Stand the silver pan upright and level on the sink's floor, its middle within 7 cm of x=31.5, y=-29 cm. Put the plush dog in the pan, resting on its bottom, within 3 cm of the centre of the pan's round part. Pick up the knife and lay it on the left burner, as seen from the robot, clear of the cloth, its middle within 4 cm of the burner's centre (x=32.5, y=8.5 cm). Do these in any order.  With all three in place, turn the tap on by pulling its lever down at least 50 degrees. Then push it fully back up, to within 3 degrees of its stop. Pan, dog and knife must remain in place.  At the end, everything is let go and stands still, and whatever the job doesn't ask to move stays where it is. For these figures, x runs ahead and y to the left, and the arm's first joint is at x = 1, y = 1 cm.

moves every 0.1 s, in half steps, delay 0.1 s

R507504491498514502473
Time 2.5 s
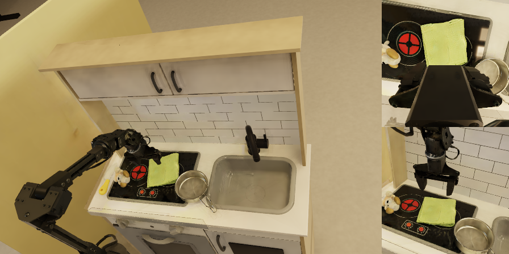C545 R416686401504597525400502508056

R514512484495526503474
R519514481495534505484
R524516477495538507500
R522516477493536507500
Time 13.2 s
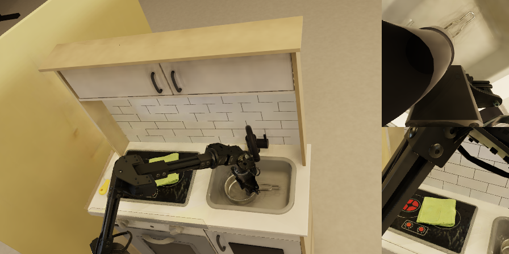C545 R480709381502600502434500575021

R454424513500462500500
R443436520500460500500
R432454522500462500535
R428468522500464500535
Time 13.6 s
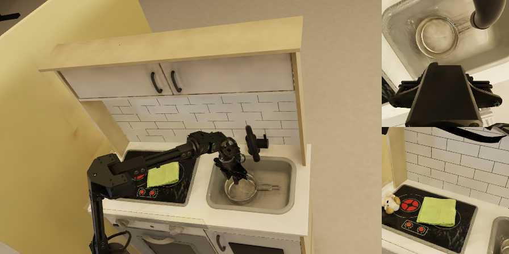C545 R473696383502600502417500556027

R424482521500464500523
R424490521500466500505
R424494521500466500500
R426494524500466500500
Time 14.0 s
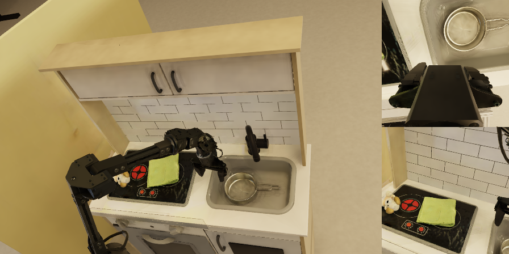C545 R459694386500600501406499535055

R426494524500468500500
R424496523502468498500
R424496523502466498500
R424496521502466498500
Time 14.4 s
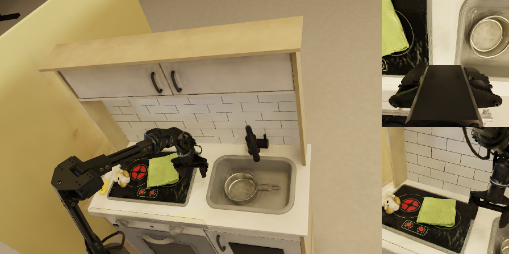C545 R445694390500600501401500514055

R424496521502466500500
R424496521500466500500
R424496523500466498500
R422496523502466500500
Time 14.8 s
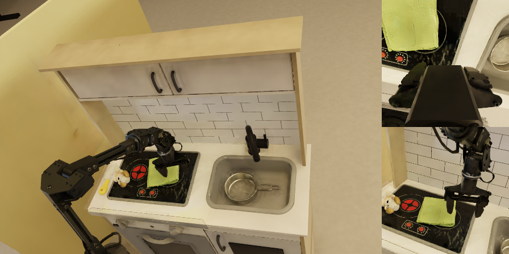C545 R432694395500600501400500492055

R422496519502466500500
R424498519502466500500
R422498521502466500500
R422498521502466500500
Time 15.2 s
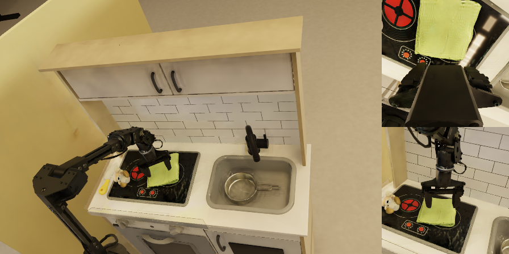C545 R419695399500600501405500470055

R422498519500466500500
R422498519500466500500
R422498519502466500500
R424500519502466500500
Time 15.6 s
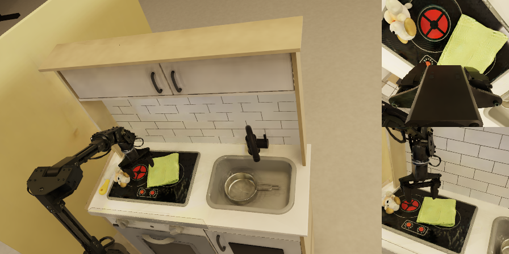C545 R405695403500600501413500450055

R450502511500480500500
R456504512500482500500
R456504514500480500500
R452506513500478500500
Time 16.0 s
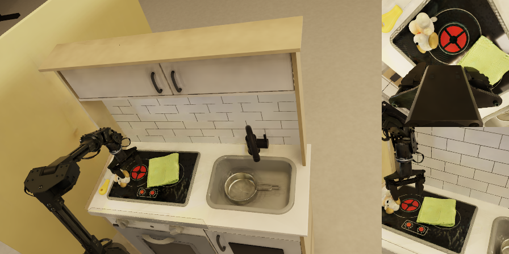C545 R395696405500600500422500438055

R469504508500486500500
R475504506502490500500
R476506509502488500500
R475508508500488502500
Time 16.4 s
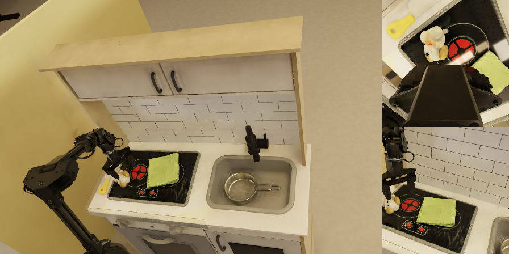C545 R390697407500600501428500431055

R477506507500490502500
R479504505502492500500
R479504505502492500500
R479504505500492500500
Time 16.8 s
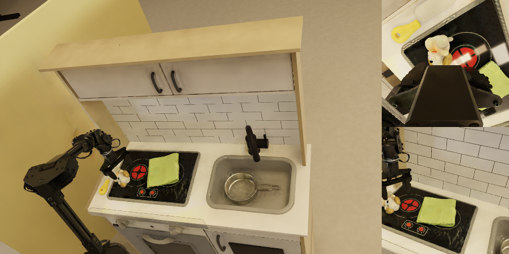C545 R387698408500600501432500426055

R483504506500492500500
R487502504
R492500501
R494498501
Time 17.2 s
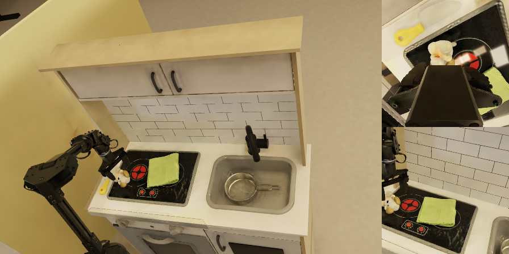C545 R385699408500600500435500424055

R494498501
R494498501
R493496503
R496498501
R496498501
hold
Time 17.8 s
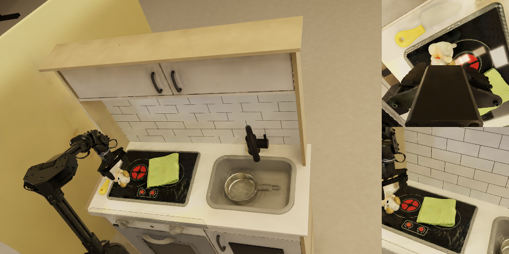C545 R384699409500600500435500424055

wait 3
R496514497
R493528493
R495536491
R497534493
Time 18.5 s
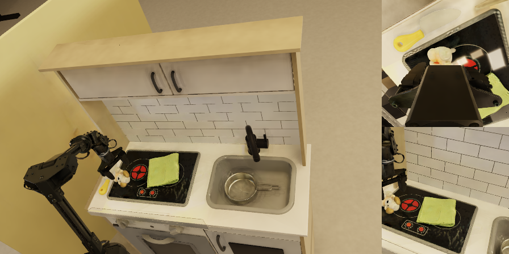C545 R383701410499600503436502423055

R501532494
R501532494
R501520494498502500494
R501510494498502500494
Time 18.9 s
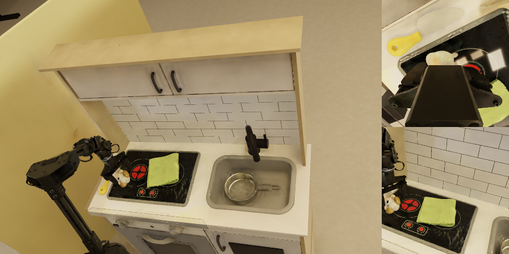C545 R383706410500600503437502423054

R501504496500502502488
R501504494498502502488
R501504494498502500488
R501504496498502500488
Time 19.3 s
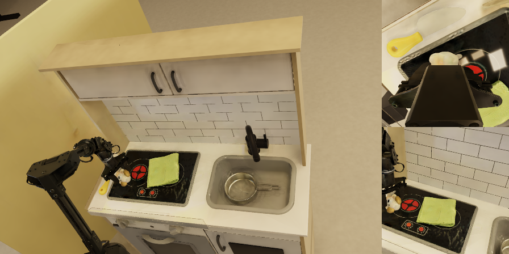C545 R383707410499600503436502423039

R501502496500502500488
R502500498500502500488
R500502498500500500488
R500500498500500500494
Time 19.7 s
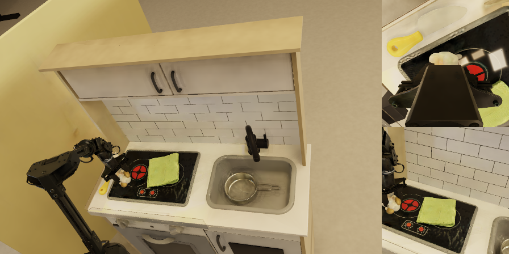C545 R383707409499600503436501423032

R500500498500500500494
R502480502500500500494
R505462505500500500504
R511448506
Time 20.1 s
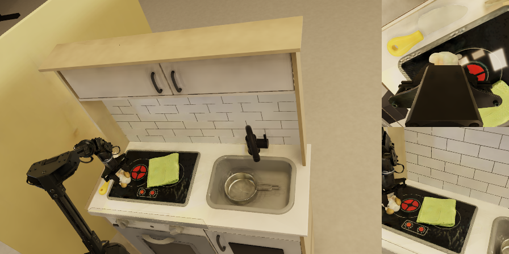C545 R383707409499600501436500423032

R518442505
R513458508
R507478507
R505492505
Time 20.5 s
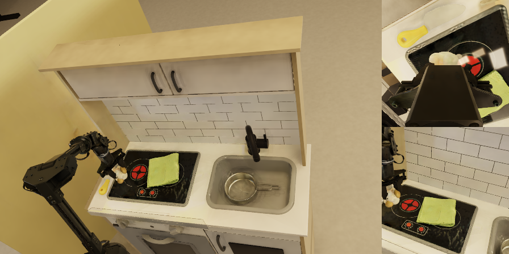C545 R384700408499600501437500423032

R504492503
R504492503
R504492503
R503494505
R500496502
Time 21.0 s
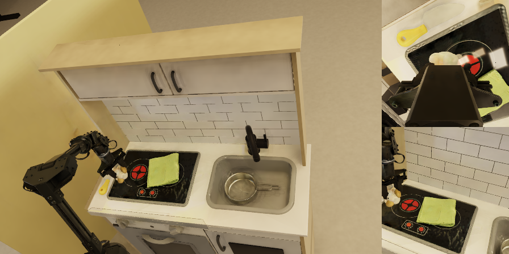C545 R384699408499600501437500422032

hold
hold
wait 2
R523500497500508500500
R546500493500516500500
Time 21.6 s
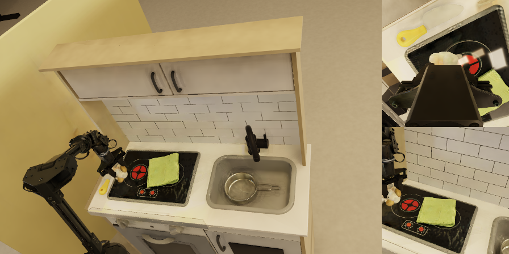C545 R384699409499600502436501423032

R565500487500522500500
R571500486500524500500
R573502484500524500500
R573502484500524500500
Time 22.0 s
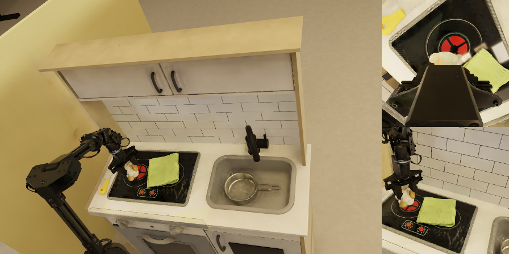C545 R396698407499600502426501432032

R573504484500526500500
R573504484500526500500
R573504484500526500500
R575504485500526500500
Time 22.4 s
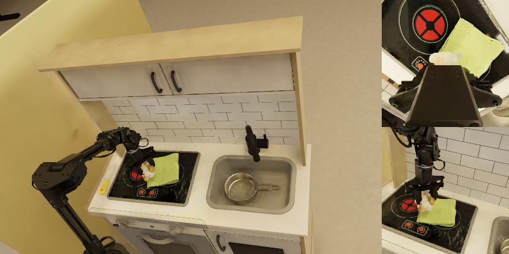C545 R410698404499600502416500446032

R573504484500524500500
R575504485500524500500
R573506484498526500500
R575504487500526500500
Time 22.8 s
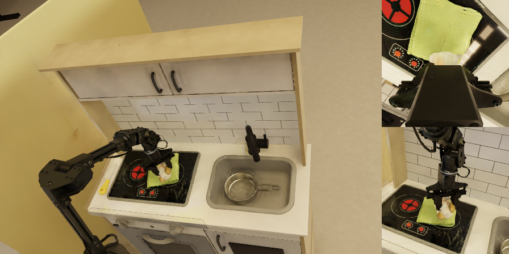C545 R424698401500600503408501460032

R575506487500524500500
R573506484498524502500
R573506484498526502500
R573508484498526502500
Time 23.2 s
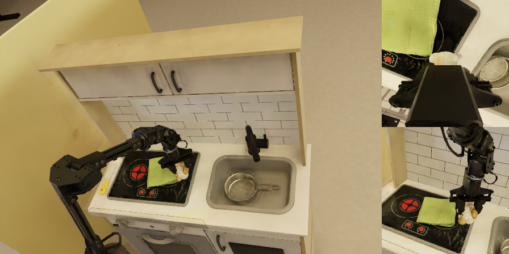C545 R439697398500600503403501476032

R573508484498526500500
R573508482498526500500
R573508482498524502500
R575508483498526502500
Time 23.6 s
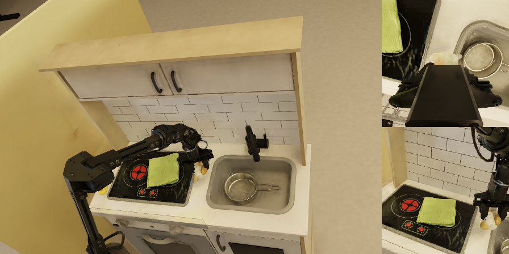C545 R453697396501600504400501491032

R575510483498526502500
R573510484498528500500
R571520484498530500500
R567528484498530502500
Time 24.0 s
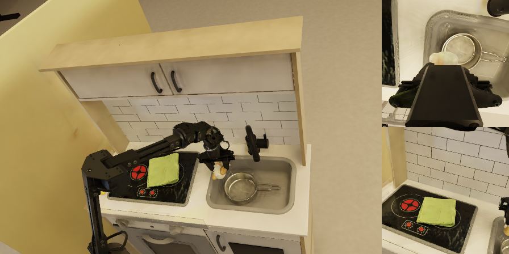C545 R467697393501600504400501508032

R542552486498530502500
R520572489498528502500
R505578495498514502500
R500574498
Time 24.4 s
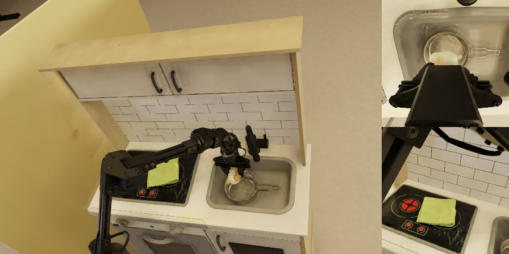C545 R475705392501600503403501526032

R499556496
R497548495
R499544496
R499542496
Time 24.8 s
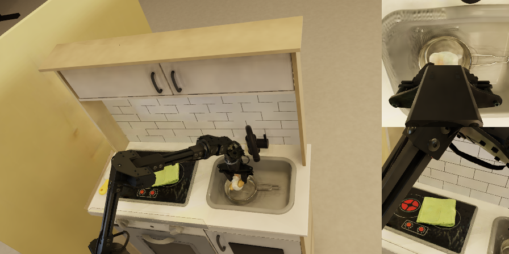C545 R475714392501600503403501526032

R497536495
R497528495
R499524496
R497526495
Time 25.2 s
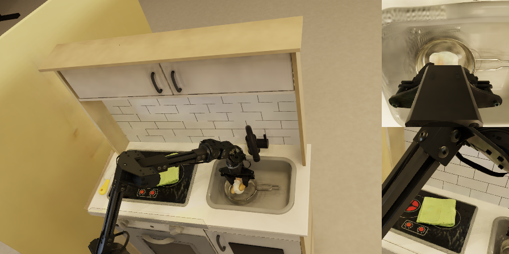C545 R475719392501600503403500526032

R499526496
R497528495
R499524496
R497520495498502500516
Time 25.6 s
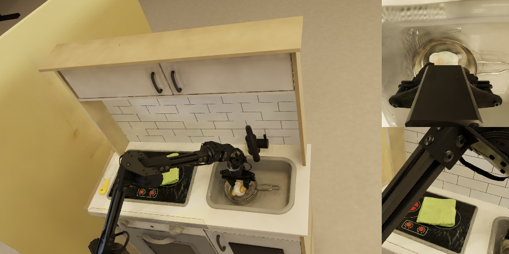C545 R475722392501600503404500526032

R496514497498502500516
R498510498500502500511
R498510498
R498510498
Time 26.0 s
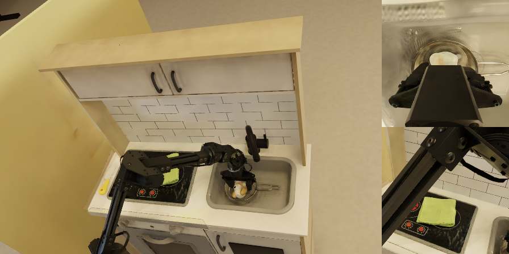C545 R475722392501600503404501526046

R497510495
R497508495
R500504498
hold
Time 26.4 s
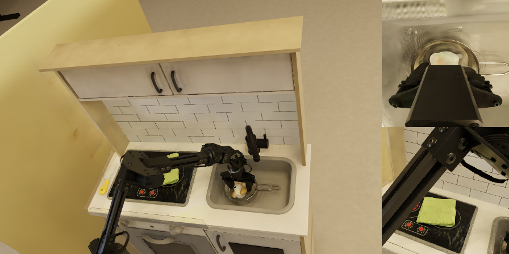C545 R475723392501600503404500527046

hold
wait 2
R498468502
R495434505
R480410509
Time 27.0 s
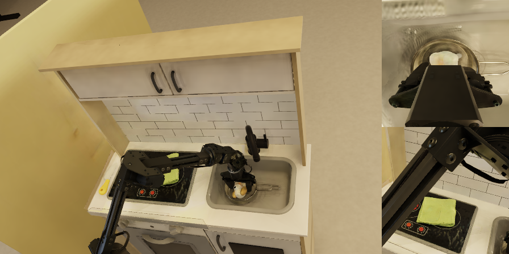C545 R475722391501600503404500528046

R470396514502496498500
R454412513
R446430512
R431454514500494500494
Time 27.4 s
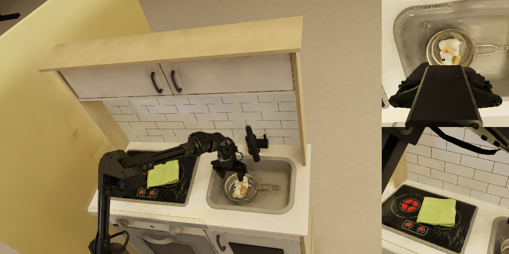C545 R470705391502600503404501529046

R425468515500494500494
R423480515500494500493
R423486515500494498500
R423492515502494498500
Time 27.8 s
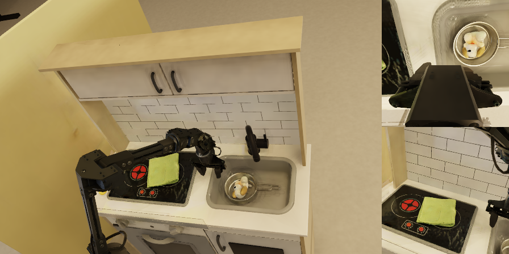C545 R456701393500600501404499528039

R423494515502492498500
R423494513500494500500
R423492515500494500500
R423494515502494498500
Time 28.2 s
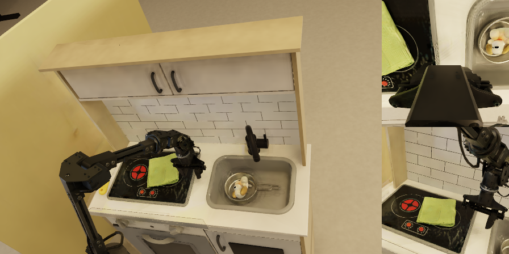C545 R442701395500600501404499527038

R421494515502494498500
R421494513502492500500
R421496513502492500500
R421496513502494498500
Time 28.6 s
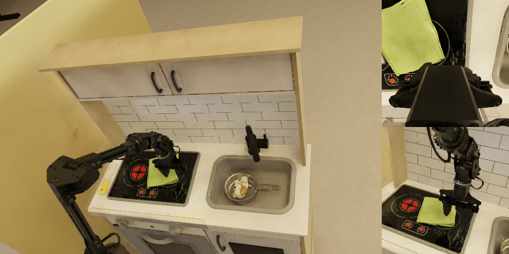C545 R428701397500600501403500525038

R421496513502494498500
R421494513502492500500
R421494513502492500500
R421496513502494500500
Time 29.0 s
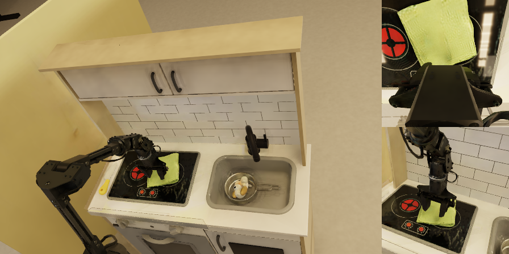C545 R414702399500600501403500524038

R420496510502494500500
R422496511502492500500
R421496513502492500500
R422496511502494500500
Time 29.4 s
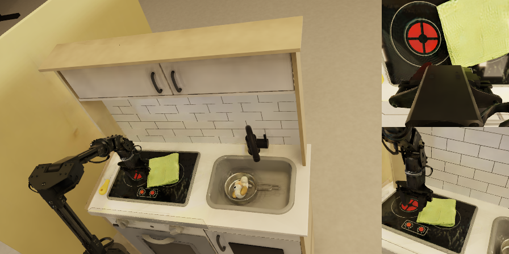C545 R400702401501600500403500522038

R420496510502494500500
R420498508502492500500
R420500510500492500500
R448500509
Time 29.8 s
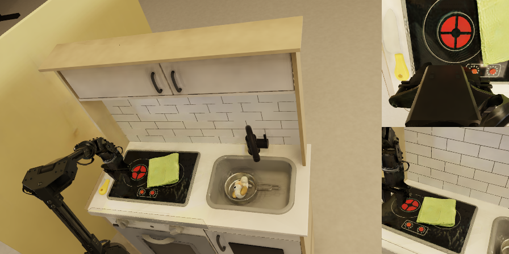C545 R386702402501600501402501521038

R452504507500494500500
R452504507
R451504505
R465502503
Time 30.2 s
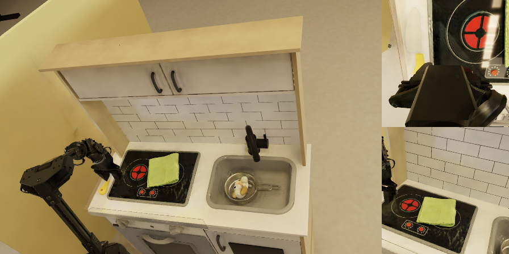C545 R377703404501600501402501520038

R473504502
R473506504
R473506504500496502500
R476506500
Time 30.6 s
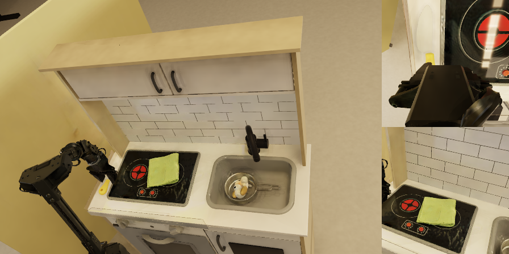C545 R373704404501600500402501519038

R478504501
R477504503
R477504505
R479504503
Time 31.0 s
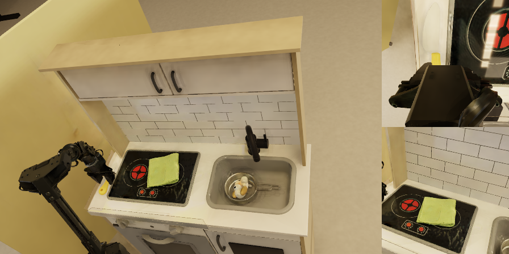C545 R370705404501600500402501518038

R483500504
R488498502
R492498501
R492498501
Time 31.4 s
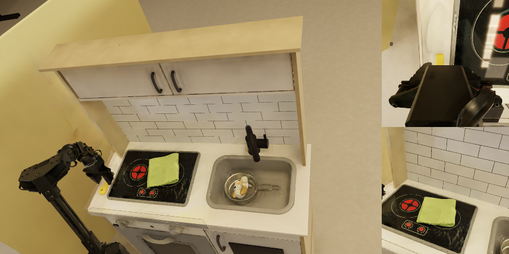C545 R369706405501600500402501518038

R492496503
R494498501
R496498501
hold
hold
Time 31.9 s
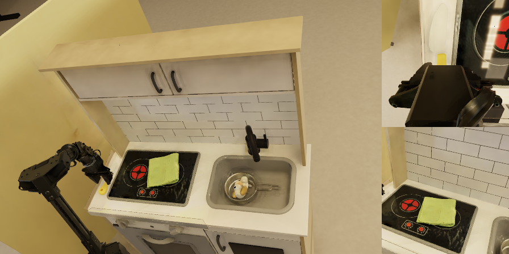C545 R368706405501600500402501518038

R498512498
R498524498
R499528496
R499528492
R501518494500500500495
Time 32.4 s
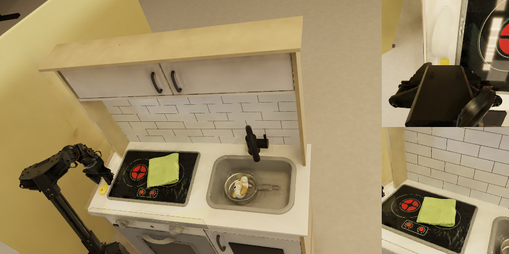C545 R367709406500600503402500517038

R501510494498498500495
R503504496498500498490
R503502494498500498490
R501502496498498500490
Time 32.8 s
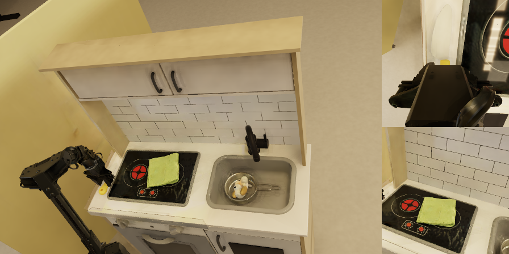C545 R367710406500600503402499518029

R503502496498498500490
R503502496498500500490
R501502496498500500490
R500502498500500500495
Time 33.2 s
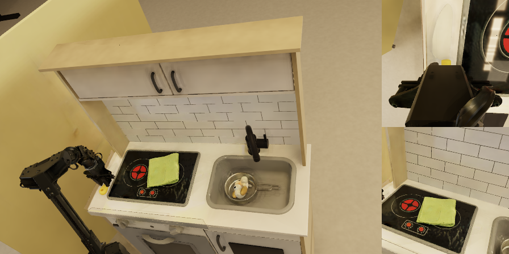C545 R367710406500600503402499518020

R502500498500500500495
R506488501498500500495
R508476503500500500505
R513468506
